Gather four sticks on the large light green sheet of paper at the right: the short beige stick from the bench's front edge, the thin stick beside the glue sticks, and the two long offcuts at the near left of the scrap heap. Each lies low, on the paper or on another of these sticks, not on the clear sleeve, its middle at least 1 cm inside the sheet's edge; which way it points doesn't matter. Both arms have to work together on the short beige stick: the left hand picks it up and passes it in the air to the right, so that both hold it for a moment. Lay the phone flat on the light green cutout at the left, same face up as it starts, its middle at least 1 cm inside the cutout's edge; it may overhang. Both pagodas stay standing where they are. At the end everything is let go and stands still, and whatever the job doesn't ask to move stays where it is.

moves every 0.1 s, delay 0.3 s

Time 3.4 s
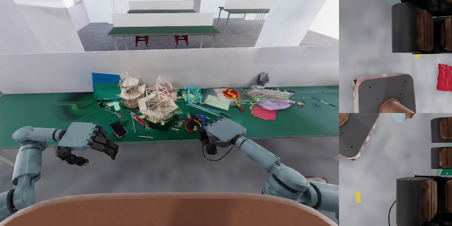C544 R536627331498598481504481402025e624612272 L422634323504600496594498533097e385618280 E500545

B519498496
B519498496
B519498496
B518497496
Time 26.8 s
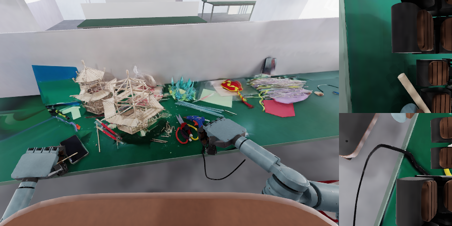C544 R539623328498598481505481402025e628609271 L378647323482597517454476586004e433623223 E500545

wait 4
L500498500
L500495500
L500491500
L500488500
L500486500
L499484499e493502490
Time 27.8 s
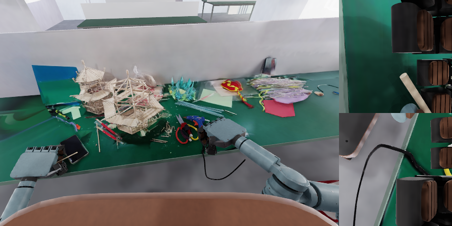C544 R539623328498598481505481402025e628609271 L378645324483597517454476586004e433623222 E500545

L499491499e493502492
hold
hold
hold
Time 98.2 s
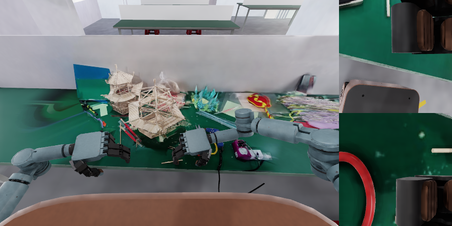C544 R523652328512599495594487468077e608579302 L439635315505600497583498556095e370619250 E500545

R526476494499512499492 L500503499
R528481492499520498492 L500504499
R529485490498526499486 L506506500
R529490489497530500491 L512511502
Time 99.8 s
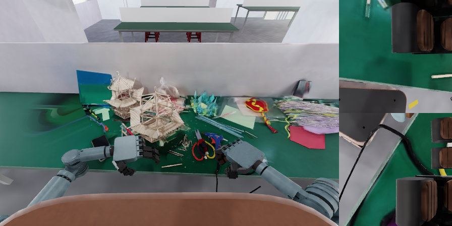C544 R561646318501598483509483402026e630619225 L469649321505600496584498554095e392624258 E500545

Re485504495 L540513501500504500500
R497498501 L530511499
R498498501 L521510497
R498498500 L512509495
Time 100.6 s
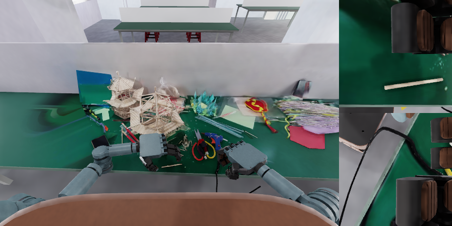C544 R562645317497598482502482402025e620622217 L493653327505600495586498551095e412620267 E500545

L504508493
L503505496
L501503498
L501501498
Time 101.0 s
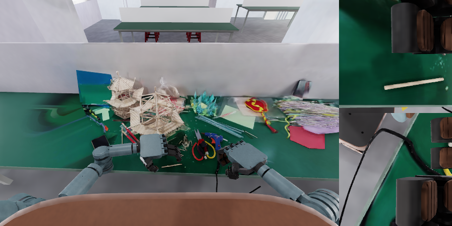C544 R561645317496598481502481402025e618622217 L494654326504600496586498551095e412620267 E500545

hold
hold
hold
hold
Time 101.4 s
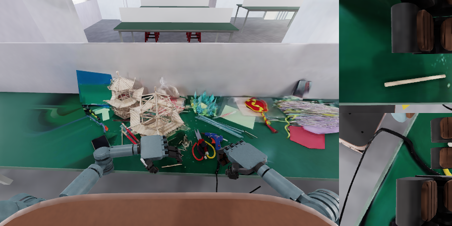C544 R561645317497598482502482402025e618622217 L494655325504600496587498550095e412620267 E500545

R499498500e498500500
R496493501502499501500e498500501
R491486503505497502500e499500502
R486480504507496503500e500500504
R482473505509495504500e500501505
R480467505511495505500e500501506
R479461505512495506500e501501506
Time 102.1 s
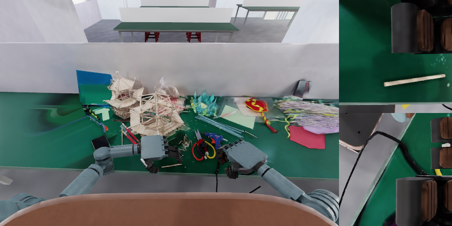C544 R560643317496599484504484401025e618622217 L494655325504600496587498550095e413620267 E500545

R480457505513495507500e501501508
R482453505514497508500e501501508
R485451505514498509500e500501508
R489450505514499509500e500501509
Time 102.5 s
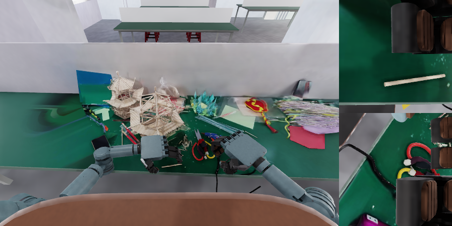C544 R550627319488599502513504401025e618623219 L494655325504600496587498550095e413620267 E500545

R492452505511501511500e500501510
R497455506510503510500e500501510
R503459507508504509500e500501510
R507465508505506509500e501500510
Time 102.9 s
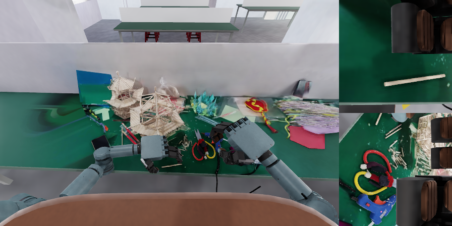C544 R545606322475594522513526404025e618623223 L494655325504600496587498550095e413620267 E500545

R508475509502506510500e500500510
R510483511500507508500e501500510
R512493513497508505500e500500511
R509503511493506504500e500500510
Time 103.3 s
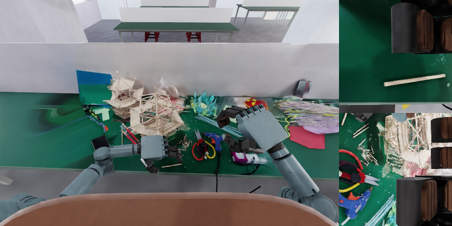C544 R547590326465587534501537407025e618624227 L494655325504600496587498550095e413620267 E500545

R508512510490506502500e500500510
R505519507488505500500e500500510
R502526504487503498500e500499509
R499532501486501496500e500499508
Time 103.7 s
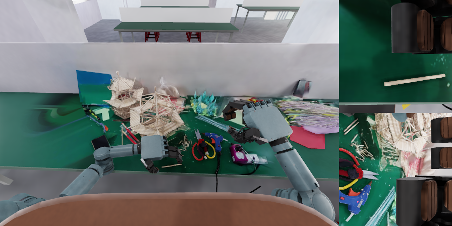C544 R552588331464587534489532406025e618624231 L494655325504600496587498550095e413620267 E500545

R497536498486500494500e500499508
R495536494486499492500e500499508
R494536490486497491500e499499508
R493534487487496492500e500499506
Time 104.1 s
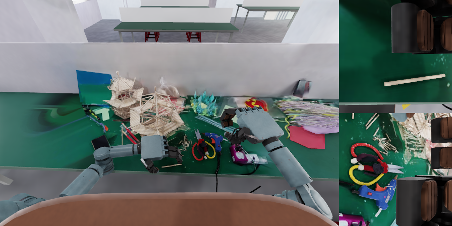C544 R553602333470594516484511402025e618624235 L494655325504600496587498550095e413620267 E500545

R494532486488496492500e500499505
R495528486490495492500e500499505
R495523487492495493500e500499504
R496518488493496494500e500499504
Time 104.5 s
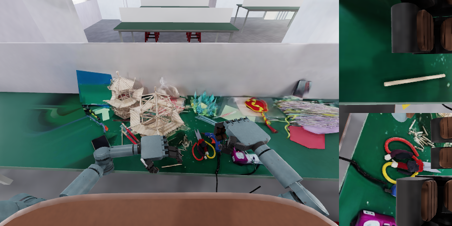C544 R552616329482598497488495401025e618624238 L494655325504600496587498550095e413620267 E500545

R498513491495497496500e500499503
R499507495497498498500e500499501
R500502498e499500501
hold
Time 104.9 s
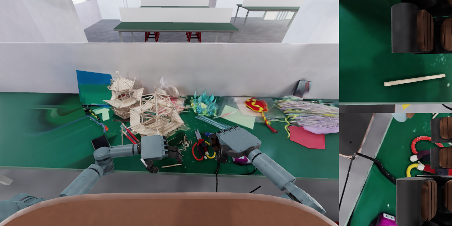C544 R550627323494598483494482402025e617624240 L494655325504600496587498550095e413620267 E500545

hold
hold
hold
R500502500e499503499 Le499502500
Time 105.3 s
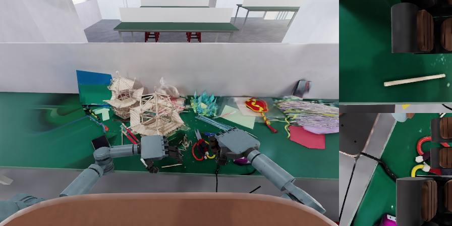C544 R550629322496598481495481402025e618624240 L494655325504600496587498550095e413620267 E500545

R500505500e499506499 Le498506500
R500507500e499509501 Le498509500
R500509500e500510501 L499502501e498510500
R500508500e500510501 Le498510500
R500508500e500509501 Le498510500
R500508500e500509501 Le498510500
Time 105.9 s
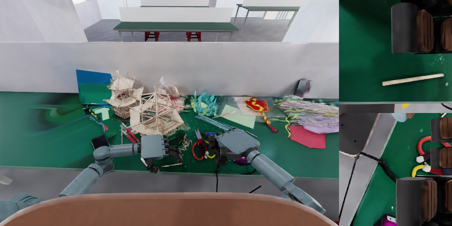C544 R550629322496598481495481402025e617624240 L495654325504600496587498549095e412620267 E500545

R500509500e500510500 Le497510500
R500508500e499510502 L500498500e497510500
R500509500e500510501 Le498510500
R500508500e500510501 L500497499e498510500
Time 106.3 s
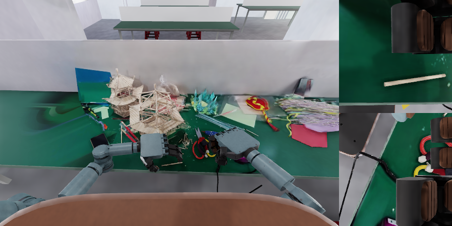C544 R547631322496598481495481402025e615626240 L492652325504600496587498550095e410622266 E500545

R500509500e500510500 Le497510500
R500508500e500509501 L500497500e497509501
R499508500e500510501 Le498509501
R500508500e499510501 L500497499e498509501
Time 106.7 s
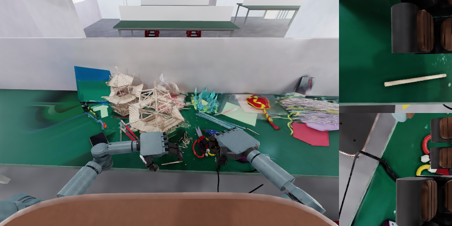C544 R546634322496598481496481402025e615629240 L491654324504600496586498550095e408625265 E500545

R500509500e500510500 Le498509501
R500508500e500510502 L500497500e498509502
R500508500e500510501 Le498509502
R500508500e500510501 L500497500e498509502
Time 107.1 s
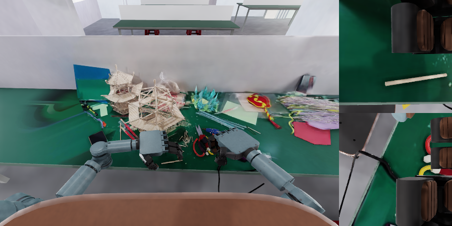C544 R549630322496598481495481402025e616625239 L494646325504600496587498549095e409621267 E500545

R500509500e500510500 Le498509502
R501508500e500510501 L501497500e498509502
R500508500e500510501 L500498500e498509502
R500506500e499508502 L500497499e498507502
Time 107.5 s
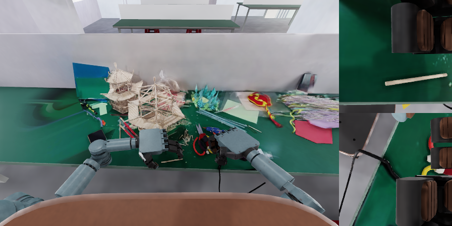C544 R549629323496598481495481402025e617624241 L494643326504600496587498549095e409620269 E500545

R500505500e500506500 Le499505502
R500503500e500504501 L500497500e499503502
R500503500e500505502 L500497500e499504502
R500503500e499506502 L500498500e499505501
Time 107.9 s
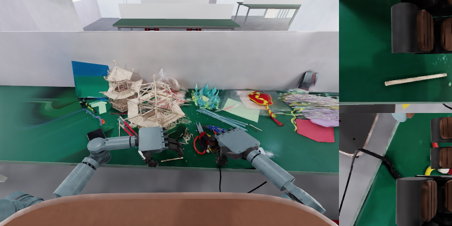C544 R552628323496598481495481402025e620623241 L497639326504600496587498549095e412619268 E500545

R500503500e500505500 Le499504501
R500503500e500504500 Le499503501
R500504500e500505501 Le499504501
R500504500e500506502 Le499505501
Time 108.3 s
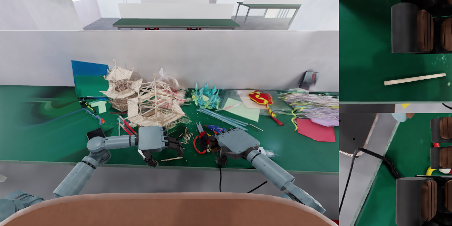C544 R549631324496598481497481402025e618626243 L494640325504600496586499551095e409622266 E500545

R500504500e500505501 Le500504501
R500503500e500504501 Le500503501
R500503500e499505501 Le499504501
R500503500e499506502 Le499505501
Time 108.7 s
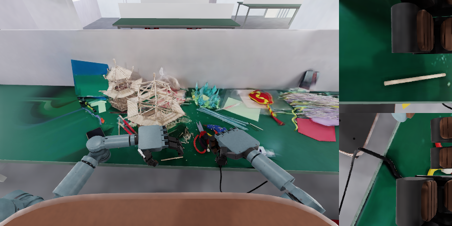C544 R549631324496598481497481402025e618626243 L494639325504600496586498551095e409621267 E500545

R500503500e500505501 Le499504501
R500503500e500504500 Le500503501
R500503500e500505501 Le500504501
R500503500e500506502 Le499505501
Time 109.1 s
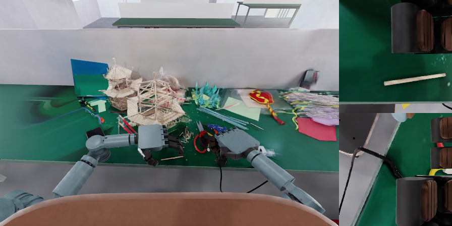C544 R550629322496598481494481402025e618624240 L495636325504600496587499549095e409619269 E500545

R500503500e500505501 Le499504501
R500503500e500503500 Le499503501
R500502500e500503501 Le500503501
Re500503501 Le500503501
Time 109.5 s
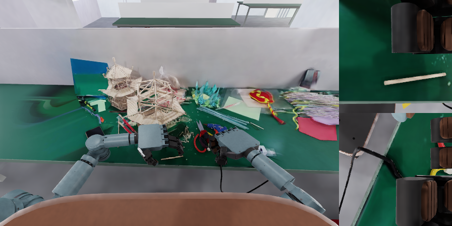C544 R550629322496598481494481402025e618624240 L495635325504600496587499549095e409619269 E500545

Re499503501 Le500503501
Re499503501 Le500503501
Re500503502 Le500503501
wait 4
L502502500500500502491
L505504500500499503491
L509508500499499506475
L512511500498498508477
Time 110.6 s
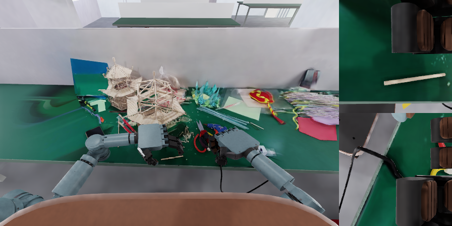C544 R550629322496598481495481402025e618624239 L495635325503600496587499549091e409619269 E500545

L512512501499498508477
L511513501499499508482
L507512501500499505492
L504511500500499503500
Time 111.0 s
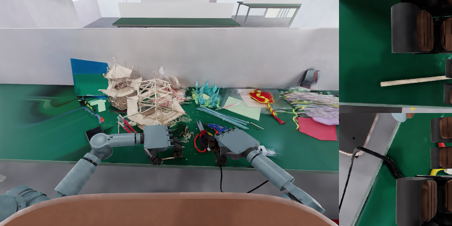C544 R550629322496598481495481402025e618624239 L499639325494600494585508551051e411618270 E500545

L501510499
L500507500
L500503500
hold
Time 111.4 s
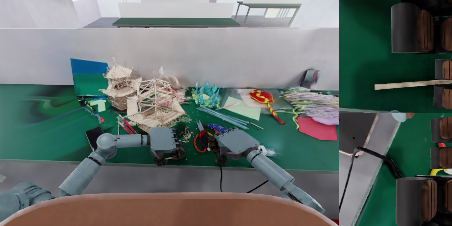C544 R550629322496598481495481402025e618624239 L502643326487599493584515553036e413617271 E500545

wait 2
L500501499501500499500
L501502499
L500505499
L500505500
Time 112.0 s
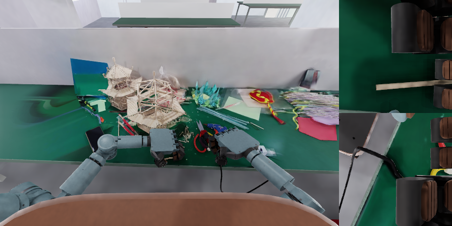C544 R550629322496598481495481402025e618624239 L502645325487599493584515552035e413617271 E500545

L503505500500500500494
L506504501500500500494
L508505501500500500492
L508505501500500500494
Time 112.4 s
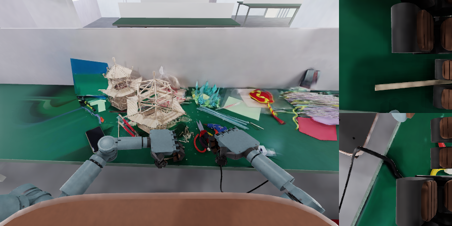C544 R550629322496598481495481402025e618624239 L502646325488599493584514552033e414618270 E500545

L508505501500500500492
L507505501500501500494
L506505501500501500494
L506504502
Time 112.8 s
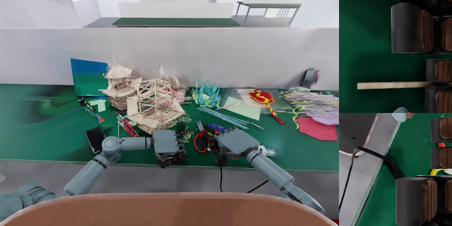C544 R550629322496598481495481402025e618624239 L505647326488599493584514553017e417617271 E500545

L503503501
L500502500
L500496500
L500490500
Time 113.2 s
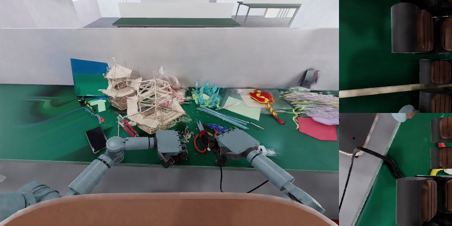C544 R550629322496598481495481402025e618624239 L508648326488599493584514552006e419616271 E500545

L499483500
L500476501
L500486501
L499497501
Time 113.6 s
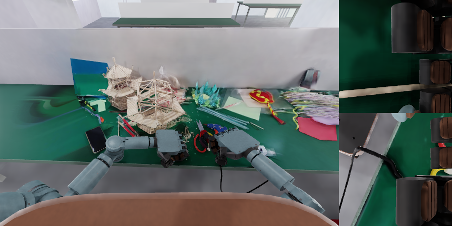C544 R550629322496598481495481402025e618624239 L508647326487599492584515552006e419616272 E500545

hold
hold
hold
L494500498
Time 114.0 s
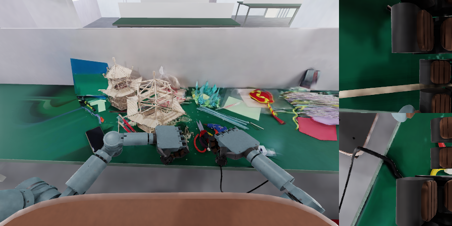C544 R550629322496598481495481402025e618624239 L508641326487599493584514552006e418615273 E500545

L488499496
L475498493
L464497491
L455498494501499500500
L451499497
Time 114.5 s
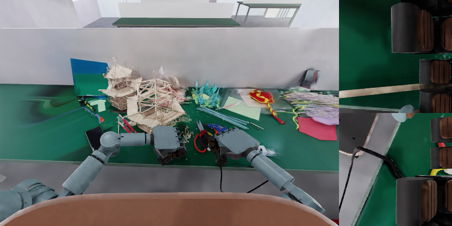C544 R550629322496598481495481402025e618624239 L504640325487599493584514552006e414616272 E500545

L446500501500497500500
L443501504500496500500
L442502506500495501500e469504486
L443502507500494501500e472502486
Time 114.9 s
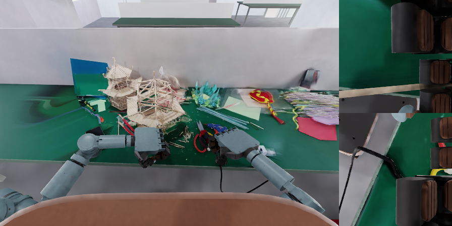C544 R550629322496598481495481402025e618624239 L488639322488599494584514552006e401619268 E500545

L444501511500492500500
L444502514500489500500
L445502516500487501500
L445502517500486501500
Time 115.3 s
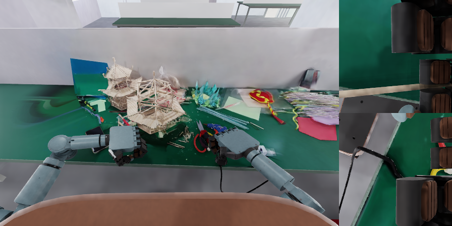C544 R550629322496598481495481402025e618624240 L461638325489599492579514560006e386620262 E500545

L445501517500486500500
L446502517500486500500
L448502516500487500500
L450502515500487500500e492500492
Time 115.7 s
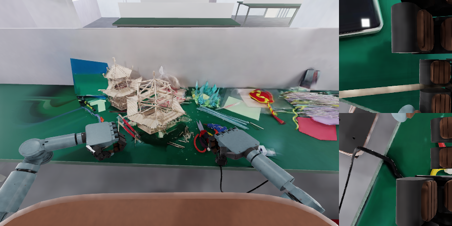C544 R550629322496598481495481402025e618624240 L438638332490599490566514574006e375620256 E500545

L464502511500490501500e496501495
L477501508500494500500
L489501504
L497501501
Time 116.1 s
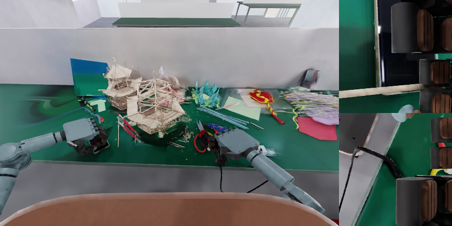C544 R550629322496598481495481402025e618624240 L417638339493599489551513585006e370619252 E500545

hold
hold
hold
hold
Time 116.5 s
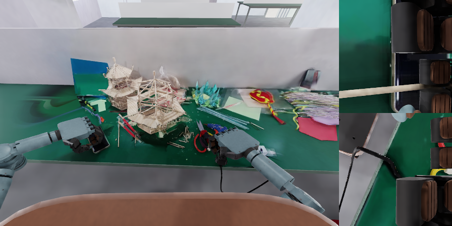C544 R550629322496598481495481402025e618624240 L412639341493599488547514587006e369618251 E500545

L498502499
L496504497
L493509495
L491512494499500501500
L493513495
L496512497
L499509498
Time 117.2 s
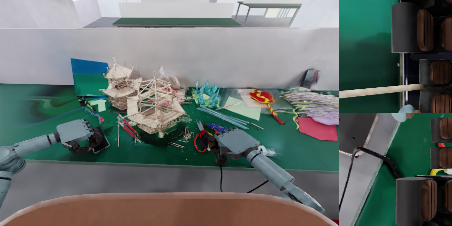C544 R550629322496598481495481402025e618624240 L411641339493599488548514587006e369619250 E500545

L500506499
L496499496500500500515
L491494493500500500516
L488494491500500500525
